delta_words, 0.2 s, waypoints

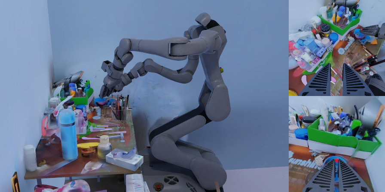R -302 763 2094, -83 56 -10, -24 -19 95, 9. L -230 634 1748, -37 83 42, 70 -4 71, 37. Camera 838, 0 34 94, 100 0 0

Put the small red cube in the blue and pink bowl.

R left 8 down 14 away 4 cw 1 tipright 3 close 9 L left 2 down 1 near 32 tipnear 1 ccw 3 tipright 2 open 1
